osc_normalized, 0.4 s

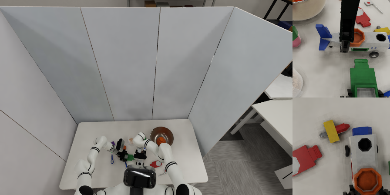R 365 -23 47, 2 -1 -100, 16 99 -1, 46. L 346 107 39, -9 -52 -85, -99 14 1, 50. Camera -84 -34 1295, 66 -4 -75, -4 -100 1

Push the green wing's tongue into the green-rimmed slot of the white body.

[-0.002, 0.008, -0.026, 0.000, 0.001, -0.003, 0.07, -0.003, -0.031, -0.022, -0.001, 0.001, 0.000, -0.09]
